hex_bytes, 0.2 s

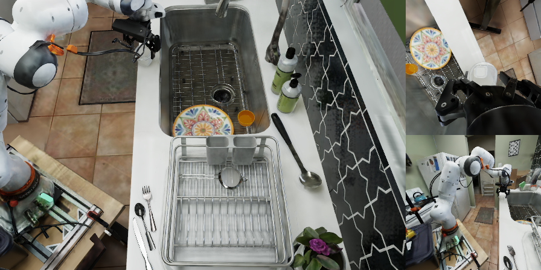R -239 922 919, -8 98 -16, -92 -1 39, 89. Camera 965, 0 86 51, 100 0 0

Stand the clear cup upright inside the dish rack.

7FC800802800800800008
